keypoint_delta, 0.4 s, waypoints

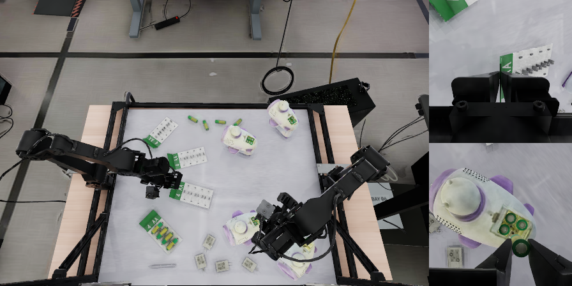R 164 841 118, -30 93 20, 59 1 80, 13. L -151 958 269, 53 85 -6, 81 -52 -26, 1. Camera 1031, 0 91 42, 100 -1 0

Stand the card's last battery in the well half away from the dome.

R500500500508500510492500490 L488546503502496480510493476
